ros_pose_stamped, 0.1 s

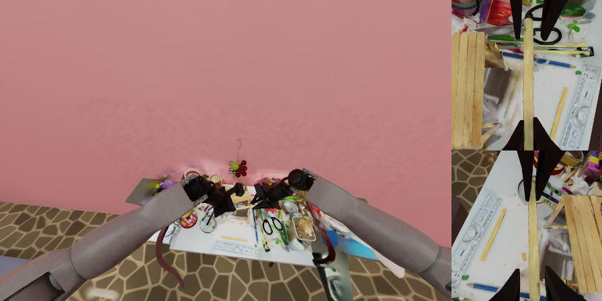R 511 -58 158, -5 71 -71, 98 19 12, 21. L 497 31 156, 10 -59 -80, -98 -19 1, 8. Base. Camera 157 58 755, 76 0 -65, 1 -100 0
right_pose: {position: {x: 0.5110, y: -0.0576, z: 0.1582}, orientation: {x: -0.571, y: -0.726, z: -0.283, w: 0.257}}
right_gripper: {position: 0.0206}
left_pose: {position: {x: 0.4967, y: 0.0312, z: 0.1561}, orientation: {x: 0.733, y: -0.603, z: 0.238, w: 0.204}}
left_gripper: {position: 0.0076}
base: {forward: 0.0000, left: 0.0000, turn_left: 0.000}

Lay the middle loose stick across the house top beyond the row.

right_pose: {position: {x: 0.5116, y: -0.0582, z: 0.1573}, orientation: {x: -0.571, y: -0.726, z: -0.283, w: 0.257}}
right_gripper: {position: 0.0052}
left_pose: {position: {x: 0.4964, y: 0.0311, z: 0.1559}, orientation: {x: 0.733, y: -0.603, z: 0.238, w: 0.205}}
left_gripper: {position: 0.0047}
base: {forward: -0.0001, left: 0.0000, turn_left: 0.000}
